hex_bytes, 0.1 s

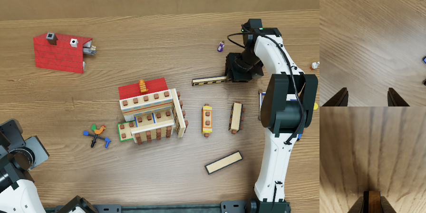R 250 883 428, -26 97 -4, 13 0 -99, 15. L -345 724 132, -23 90 37, 84 -1 55, 33. Camera 906, 0 94 34, 100 0 0

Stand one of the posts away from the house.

7F77F27CF8197F77FDFFF81180E7EF800800800A02
